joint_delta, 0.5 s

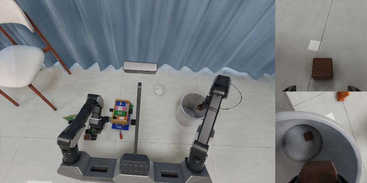R joints -32 126 -95 41 28 83, 335 -492 286, -9 26 -96, -90 39 19, 37. L joints -9 163 -47 -47 37 -117, 120 374 62, -13 54 -83, 97 23 0, 65. Camera -122 -13 1284, 49 1 -87, 6 -100 2

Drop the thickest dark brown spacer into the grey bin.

R501499501499500503529 L520541453493502524491
